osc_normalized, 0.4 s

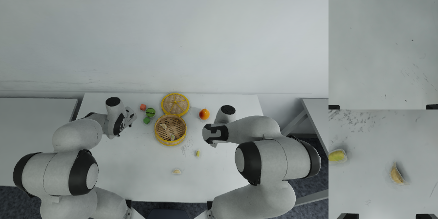R 406 -290 136, -2 -1 -100, 90 -44 -1, 51. L 410 272 194, -1 1 -100, 74 -67 -2, 78. Camera -115 1 1185, 56 3 -83, 2 -100 -2

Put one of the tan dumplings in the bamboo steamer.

[0.046, 0.006, -0.079, 0.009, -0.010, 0.269, -0.34, -0.075, 0.120, 0.048, 0.007, -0.007, -0.002, -1.00]
